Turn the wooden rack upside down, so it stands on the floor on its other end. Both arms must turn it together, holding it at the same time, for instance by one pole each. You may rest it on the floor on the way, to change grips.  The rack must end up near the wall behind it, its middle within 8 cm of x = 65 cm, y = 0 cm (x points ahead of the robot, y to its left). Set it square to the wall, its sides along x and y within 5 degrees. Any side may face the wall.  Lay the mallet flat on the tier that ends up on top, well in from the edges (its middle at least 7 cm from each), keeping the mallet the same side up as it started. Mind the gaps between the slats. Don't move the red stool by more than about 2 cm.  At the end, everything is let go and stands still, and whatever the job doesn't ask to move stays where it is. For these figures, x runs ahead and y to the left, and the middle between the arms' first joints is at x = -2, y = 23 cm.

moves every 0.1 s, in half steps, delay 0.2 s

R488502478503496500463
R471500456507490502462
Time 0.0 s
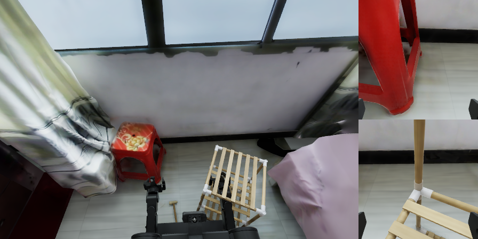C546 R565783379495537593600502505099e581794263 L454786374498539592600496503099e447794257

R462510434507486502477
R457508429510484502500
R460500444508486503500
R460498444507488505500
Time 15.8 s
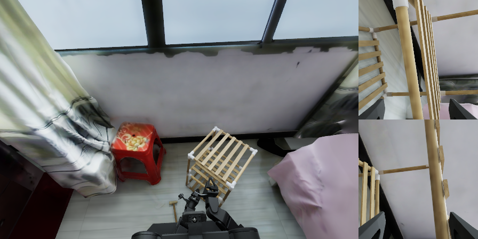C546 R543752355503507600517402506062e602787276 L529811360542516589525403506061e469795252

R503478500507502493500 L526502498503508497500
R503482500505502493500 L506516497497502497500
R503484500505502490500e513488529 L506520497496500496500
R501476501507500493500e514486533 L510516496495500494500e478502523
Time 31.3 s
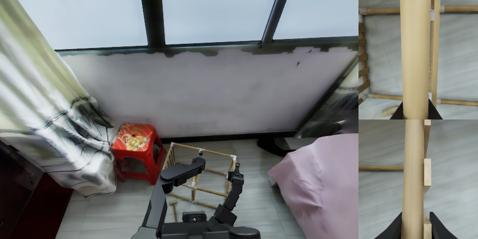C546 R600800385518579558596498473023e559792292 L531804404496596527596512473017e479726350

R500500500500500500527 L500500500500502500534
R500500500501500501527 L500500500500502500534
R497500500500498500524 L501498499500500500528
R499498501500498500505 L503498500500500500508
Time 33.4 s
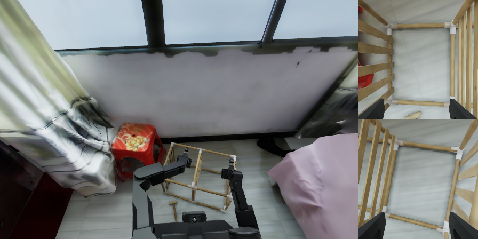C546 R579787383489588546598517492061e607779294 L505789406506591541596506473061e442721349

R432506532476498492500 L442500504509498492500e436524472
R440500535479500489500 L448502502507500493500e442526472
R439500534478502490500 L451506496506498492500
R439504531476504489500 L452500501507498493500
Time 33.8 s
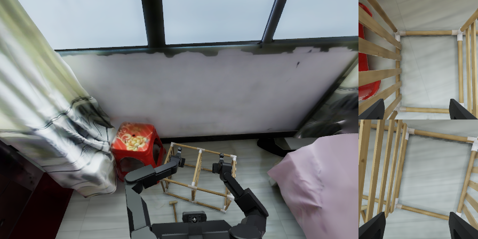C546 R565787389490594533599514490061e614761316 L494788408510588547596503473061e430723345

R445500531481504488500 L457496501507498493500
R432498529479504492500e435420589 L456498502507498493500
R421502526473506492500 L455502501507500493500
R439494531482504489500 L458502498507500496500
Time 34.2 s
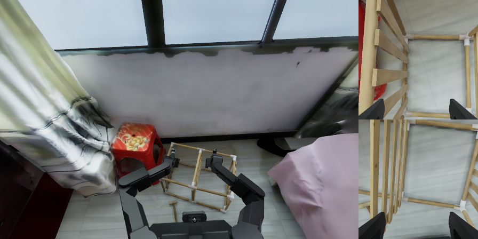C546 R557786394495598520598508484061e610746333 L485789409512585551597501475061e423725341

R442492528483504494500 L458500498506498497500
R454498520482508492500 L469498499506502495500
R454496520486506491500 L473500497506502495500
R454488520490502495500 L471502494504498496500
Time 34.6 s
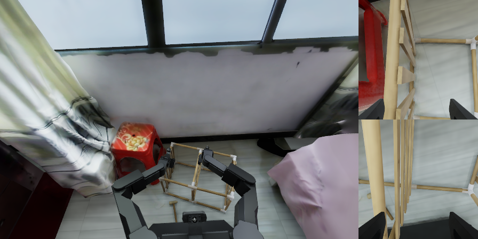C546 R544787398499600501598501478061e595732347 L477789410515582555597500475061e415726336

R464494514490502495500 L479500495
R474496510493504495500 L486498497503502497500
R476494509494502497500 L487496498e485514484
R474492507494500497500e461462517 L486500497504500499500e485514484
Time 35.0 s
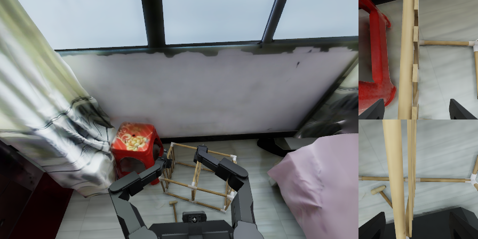C546 R537786401502600493597496475061e585725353 L472789410516580558597499475061e412727334

R476492509496500496500e458460516 L486502494
R478486515499498493500 L488502492
R474490510496500498500 L487500495501500499500
R479496503 L492500494
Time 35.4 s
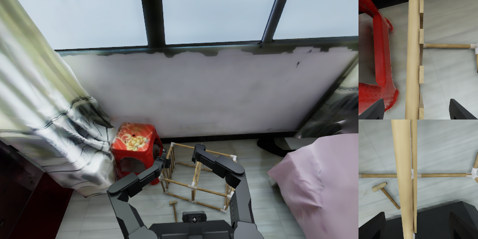C546 R534786402503599488596494474061e580720355 L470789411516579560597499475061e410728332

R484496501e478476506 L495502494
R487496501e484476506 L499502493
R497488508505496493500 L499500493
R491492505 L499502493
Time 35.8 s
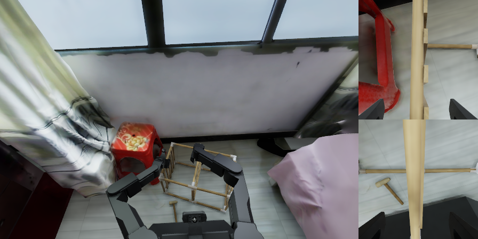C546 R532786401501599484596494473061e576718356 L469789411516578560597499475061e409728331

R490494504 L499502493
R489496499
R493496501
hold
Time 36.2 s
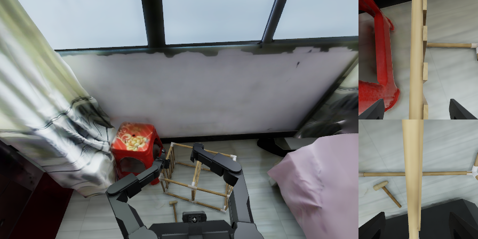C546 R532786402504599486596493474061e575717356 L469790410516579560597499475061e409728331

hold
hold
hold
hold
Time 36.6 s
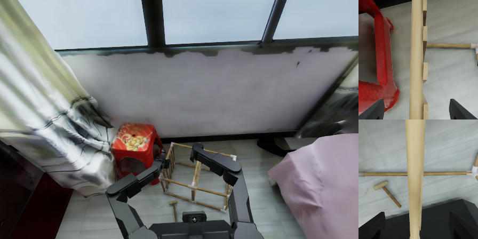C546 R532785402504599486596493474061e575717356 L468789410517578560597499475061e409728331

hold
R503524497 L505518517
R503548494 L511534533
R502544490 L506534530
R501552480493502501492e494516497 L519532526497498500492
R501544489499500501492e494508500 L521530526499500499492
R510536496502498496495 L517534528500498500495
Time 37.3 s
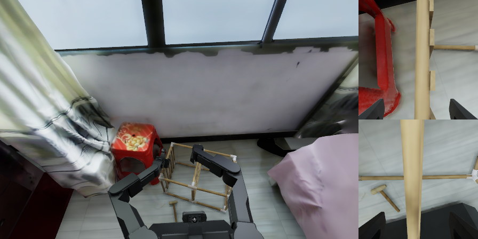C546 R532791402504599486596493474059e574719356 L468794414517578560597499475060e412730332

R506532495 L516530521
R503524492 L512520513
R501528486496500501493 L512516513499500501493
R499526490497500500493e494504500 L515516513497500500493
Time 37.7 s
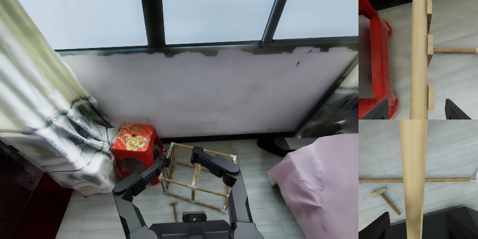C546 R533795402504599488596493474053e573720356 L470798417517578561597499475053e416732334

R499528490e493502501 L518516514
R506522495 L518518511
R503520494 L516518512
R503522494 L515520511
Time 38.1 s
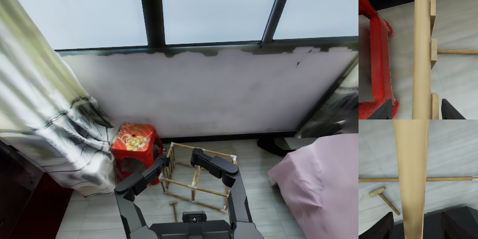C546 R532800401504599486596493474046e572721356 L470800420516578560597499475046e418733335

R503520492 L515514508
R501518489497500500494 L515510502500500500494
R499514490499500501494 L517508501500502500494
R499512490 L518508499
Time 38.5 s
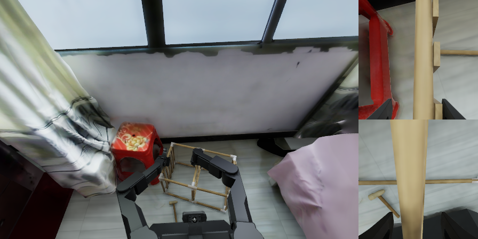C546 R533801402504599487596492474044e572721356 L470802421516578561597499476045e419734336

R498512489 L514506501
R501512489 L514506501
R502510493 L511504501
R502504496499500501460 L507504499497500500460
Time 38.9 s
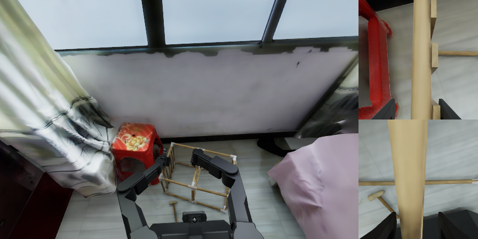C546 R533802401505599487596492474040e572722356 L471802421517578561597499475040e420734336

R501500499499500501460 L500504500499500501460
R503500500499500499476 L499502501500500500476
R503500500500500500483 L491502502500498503480
R500498500499500501483 L491502502500498503480
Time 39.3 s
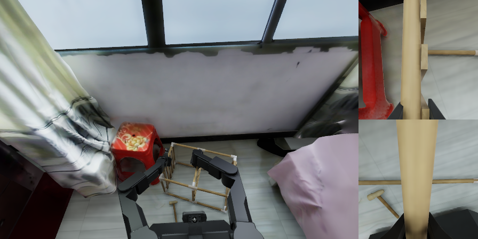C546 R532803401504599487596492474018e571723355 L473802421518578560596497474021e421734337

R503498500499500501483 L491502502500498500480
L491502502
L491502502
L491502502
L491502502
L491502502
L491502502
L491500502
L491500502
L491502502
L491500502
L493502501
L493502501
L494500503
L494500503
L494500503
R503494500 L493494501
R503486500 L493488501
R503478500 L496478501
R501472499 L496470501
R497458503 L493460504
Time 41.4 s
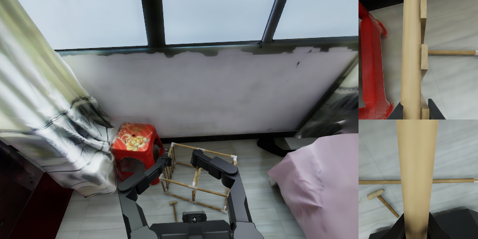C546 R533803400504599486596492474018e572723355 L474802421518578560597497474021e421734337

R494446508 L490448509
R491436514507496502490 L487436512506498500490
R493430520511496503490e512442508 L487426515507498502490
R498430521511494506490e521442505 L489418515510498505490
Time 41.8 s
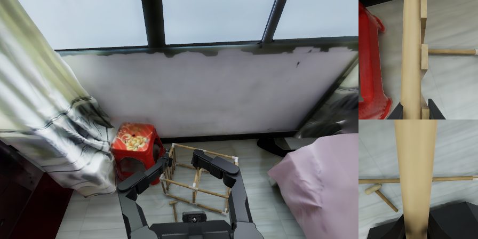C546 R534801398504598482596491473017e574721355 L475800419518580557596497473021e421733337

R502432520510494508490 L495416515511498506490
R503436519511496512490 L498414515511498509490
R505438514509496513490 L499410514509500510490
R509434516511498515490 L505404514511500512490e497464508
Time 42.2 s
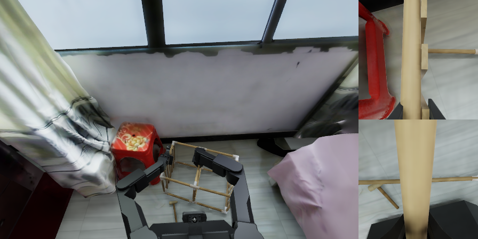C546 R535794398501599484596495473017e578716356 L476792419514580558597502474021e420728338

R512430519513498515490 L509400519514500512490e501464510
R517428519513500515490 L516398521515500511490
R516426518511500517490 L516394521514500512490
R516426518512500519490 L519390521515502513490
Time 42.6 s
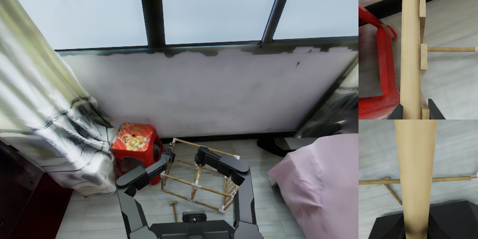C546 R537789398493599486596503474017e586715354 L479780418507581559596511474021e421723341

R520428517512502519490 L522394521516502515490
R513440515512502513490 L515416519514502509490
R513440515511502515490 L516416521514504509490
R514440512511502517490 L516410518512502513490
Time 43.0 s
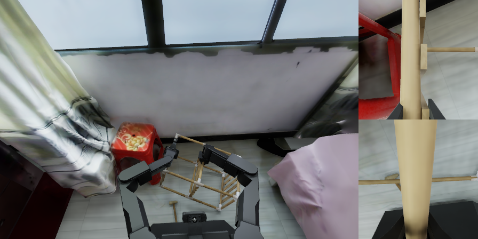C546 R541782399483598490595514473017e596713351 L484767419500579561594521473021e426714345

R515442513512502516490 L519410518514502512490
R518444514512504516490 L523412519514504512490e522458510
R517448509511504517490 L526414517512506513490e525456510
R519448509511506517490 L529416520514504512490
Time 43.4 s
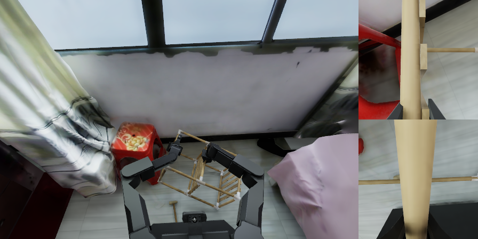C546 R544777400474596493593523472017e603713348 L489757420494577564591530471021e431706347

R522446512513506518490 L534410520515506513490
R521448511513508520490 L537408520515506516490
R521450508512508519490 L539412519513506515490
R524452508515510519490 L542414519515508516490
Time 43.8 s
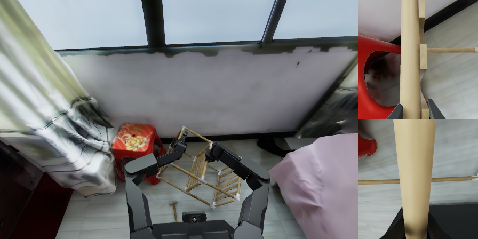C546 R547773399464593497589533469017e610714344 L496746422490574567586540469021e438699350

R522452507515510519490e543530464 L546410518515510516490
R522452507513510520490e541536462 L547410516516510518490
R521458505516512521490 L552414515518512516490
R522460504517514522490 L555416512518514516490
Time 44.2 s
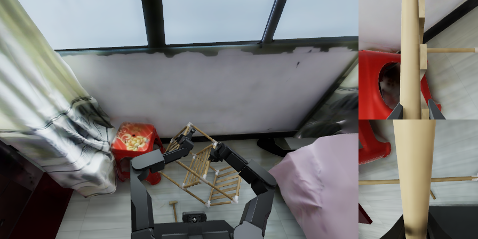C546 R552770399453588504582545465017e618720338 L505736423486569571578552465021e447691351

R525460501516514521490 L553420511518514516490
R525462501517514519490 L558422507518514516490
R523464501519516521490e526558452 L564422504520516517490
R520466501518514516490e515558457 L549428504518514514490
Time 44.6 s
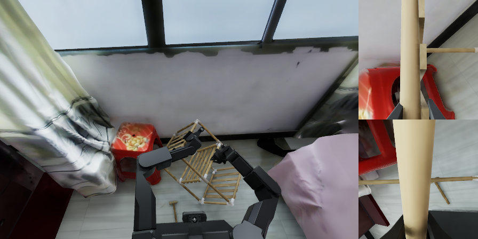C546 R556768398444581514572557460017e624728330 L516728424485563576568563462021e457684351

R516472499519516518490 L552434501519516515490
R514474498520518519490 L558434496520518517490
R514474498516514515490 L551436497519516512490
R519476497518516514490e499560455 L554442491519518512490
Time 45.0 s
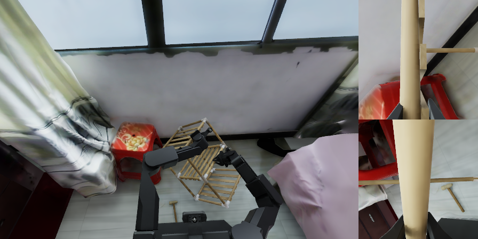C546 R559769397437573527560568458017e627739321 L527722424487556582556572460021e465680350

R514480498523522517490e487580444 L563442486523524517490
R504478499518516516490 L544446489519516512490
R496488493515514513490 L539454483518516511490
R499490499522520515490 L549454480522522512490
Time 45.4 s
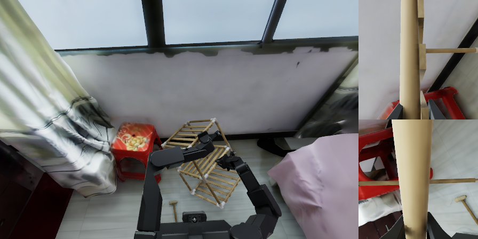C546 R563770395436564542548576457017e627752311 L538719422494547588544580460021e473678349

R499496493526524520490 L564456466526530517490
R498504489522526518490e451588434 L563466459526530517490
R491506490523526517490e439588436 L556472455526532514490e503494497
R485508492525526518490 L550472454526532514490e496498498
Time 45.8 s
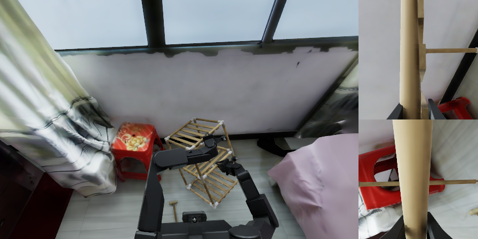C546 R564774394438553557535584460017e624763300 L547719418502538592531588463021e477677349

R489514491523526514490 L543486452521532508490
R488518492522528512490 L536496451521532505490
R479520495521528511490 L528500448521532505490
R475522496521526511490 L521502449521532505490
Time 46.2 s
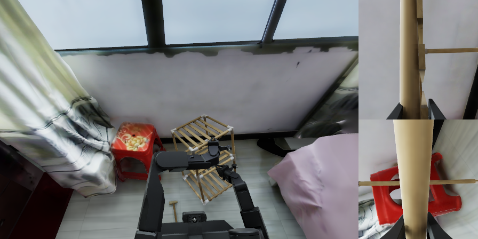C546 R563780392447538575520592467017e613778287 L556721411518525595515595472021e478679349

R474522502522528510490 L518504448521532505490e467522511
R476526503521528508490 L514508450521532505490e463532512
R473528506520524507490 L505514455516530499490
R473526509517522506490 L501512456516528499490
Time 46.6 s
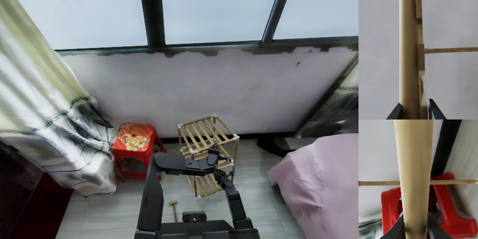C546 R561788391462525589510597477017e600787276 L559726403537513592505599485022e475684350

R477520513517522506490e427522488 L498510459516526499490
R475520514515520505490e430520494 L493510460514524501490e451542509
R477528513513518505490 L495520464510522499490e449556509
R482528513510514502490 L497518470503518492490
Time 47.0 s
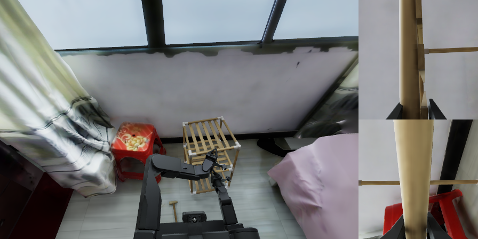C546 R557796392477514596505599487017e588792271 L558733397552504586500600495022e470691352

R489512515510510502490 L504504472506514495490
R492512512506508500490 L504506480504508496490
R495512513 L502506485502506496490e477538502
R495514513 L503506486500506497490e474542502
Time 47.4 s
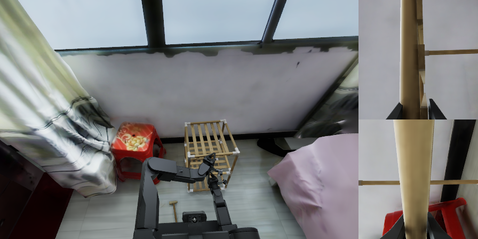C546 R555802392484508598503600493017e580794269 L557740394559500581500600499022e464700353

R497508514 L499502493497502494490
R497500514 L497496497
R497502514 L497496500
R497506511 L497502500
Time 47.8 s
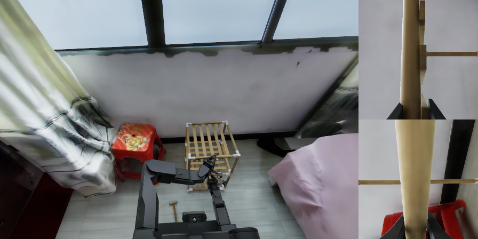C546 R555805392485507599502600493018e579794270 L558743392561500579501600499021e462705354

R497510511 L496506501e485528498
R495512510 L496510501e483532499
R495506510 L493502504
R497500508 L490496507
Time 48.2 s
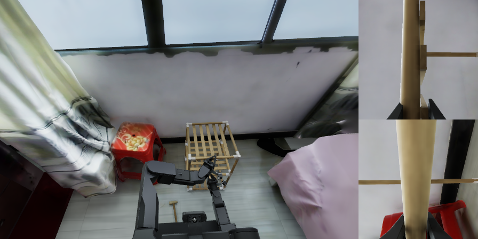C546 R555807393485506599502600494018e579794270 L559744392562499578501600500021e462708353

R497498508 L490496507
R495498507 L490496507
R494498508 L490494507
R495498507 L490496507
R497500506 L493496504
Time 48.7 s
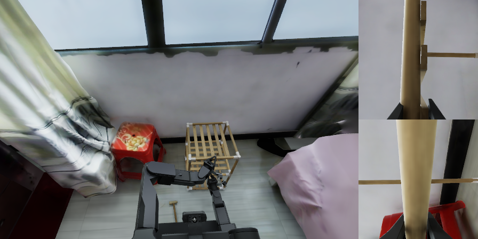C546 R555807393486506599502600494018e579794271 L559745392562499578502600500021e461710353

L496496501
L496496501
hold
hold
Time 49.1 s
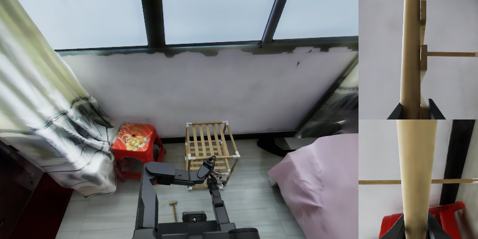C546 R555807394486506599503600494018e579794271 L558745392562499579502600500021e460710353

hold
R500500500500500500533 L500498497501500499530
R500500500500500500533 L501498499501500499530
R500500500501500501527 L501500499500502500526
R500500500501500501507 L506500495500504500506
L506500495
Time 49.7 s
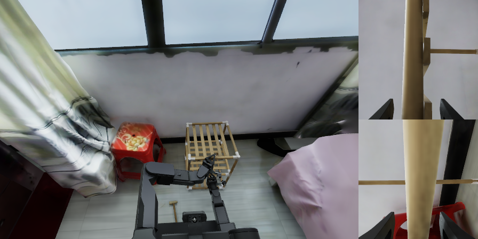C546 R555807394486506599503600495046e578794271 L557745393561499580502600500046e460710353

L504500496
L504500496
R502500493500500500513 L486502472500502500513
R502500485500500500513 L467502449501502501513
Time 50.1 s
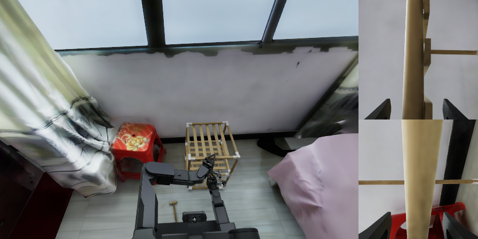C546 R555807394486506599503600495049e578794271 L557745393561499579502600500049e459710353

R502498482500500500507 L467506446499504501508
R504498472 L466518447496506504500
R505496461 L464522443495508507500e449516492
R508496455 L456532440492508510500e441522489
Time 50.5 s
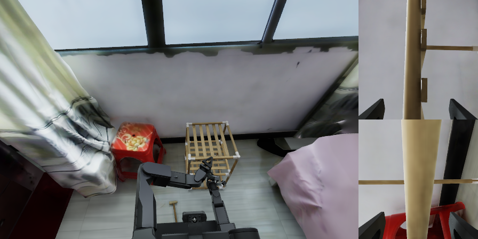C546 R554807393486506599503600494062e578794270 L551745386560499580502600500061e454711353

R509496454 L457550455487508509500
R509492454 L471562465485514513500
R509490451 L470574473484512518500
R510492466 L475554485487506512500e465528488
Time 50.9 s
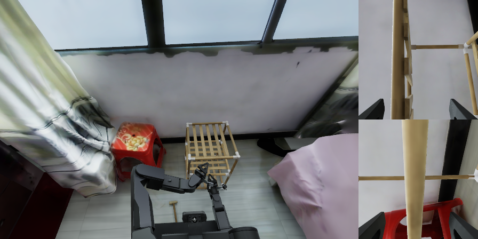C546 R554808386486506599503600494062e579794264 L544751378565506576496600496061e445713351

R513494469 L475552485488506514500e461532487
R514490468 L474556480484508512500
R518492457 L468562480485512516500
R517496463 L464570481482512519500
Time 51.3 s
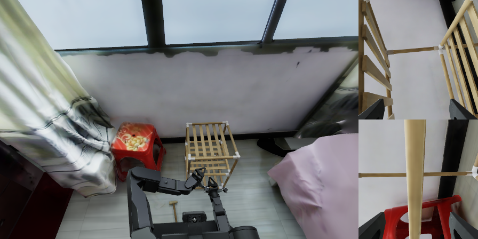C546 R554807380486506599502600494062e579794258 L539763376568520571484598488061e439716349

R518494473 L460574483482510522500e464520484
R518488481 L461566487486508521500e463524483
R516490485 L462560488485506513500
R516494488 L467564487485510516500
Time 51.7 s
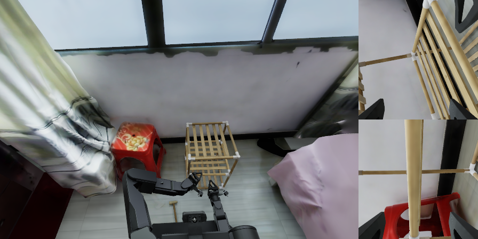C546 R554807375486507599502600494062e579793253 L533777372570537561469593479061e434717347

R515496492 L462566494485508519500
R516496494 L453570496486508523500e475516487
R512498495 L453568496486508523500e474520486
R506498497 L460556501487504515500
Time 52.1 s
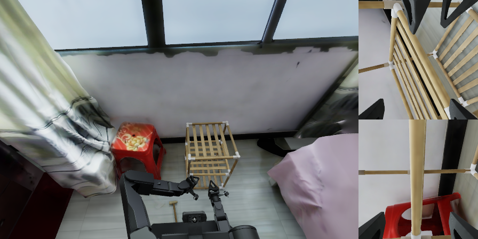C546 R555807373486506599502600494062e580793252 L527789368570552550456585473061e430720346

L465560497486506518500
L461566492485508522500
L461564492486508521500e492520491
L465558494488510519500e492524491
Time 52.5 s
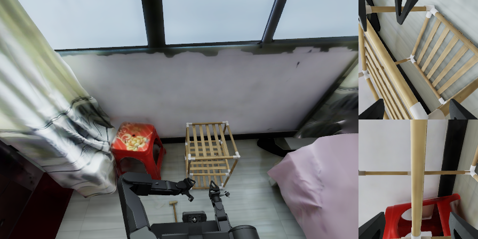C546 R556806373486506599503600494062e581793251 L520800366565565539443576468061e427722344

L465560494485508516500
L462558497486506518500
L461562495486508521500
L464566487485512522500e511526498
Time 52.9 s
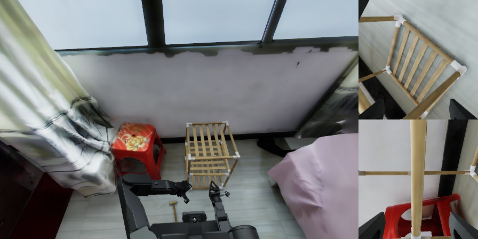C546 R556807373486506599503600494062e581793251 L513812364558577526432564465061e427724343

L475558490488512519500e511530498
L485556487485510513500
L481558488486514518500
L481554491489512518500
